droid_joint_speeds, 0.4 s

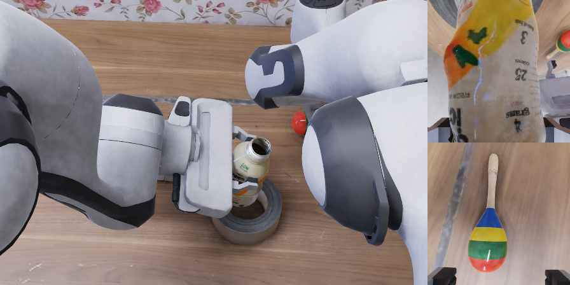R joints 15 42 -9 -98 2 139 129, 671 -187 93, 2 -8 -100, -98 -20 0, 77. L joints -11 22 -6 -130 -99 116 21, 480 -63 186, 4 -96 -28, 100 2 9, 66. Camera 26 -19 863, 59 2 -81, 4 -100 0

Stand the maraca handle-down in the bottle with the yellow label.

[-0.02, 0.07, 0.00, 0.11, 0.01, -0.05, -0.02, 0.00, -0.03, 0.01, -0.04, 0.00, -0.14, 0.07, -0.06, 0.23]
